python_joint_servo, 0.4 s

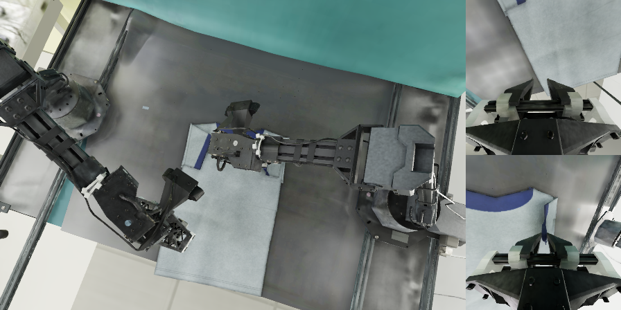R joints 3 34 -4 -9 90 84, 16 -95 47, 19 -50 -85, 14 -84 52, 11. L joints -30 22 3 3 65 -105, -216 83 91, 3 -3 -100, -29 -96 2, 31. Camera -167 -59 804, 22 6 -97, 29 -96 1
right.servo_j([0.051, 0.595, -0.066, -0.158, 1.573, 1.470])
right.gripper.move(0.011)
left.servo_j([-0.527, 0.382, 0.058, 0.046, 1.127, -1.828])
left.gripper.move(0.031)

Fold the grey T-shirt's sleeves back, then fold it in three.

right.servo_j([0.051, 0.586, -0.065, -0.159, 1.572, 1.473])
right.gripper.move(0.000)
left.servo_j([-0.552, 0.386, 0.038, 0.051, 1.116, -1.795])
left.gripper.move(0.032)
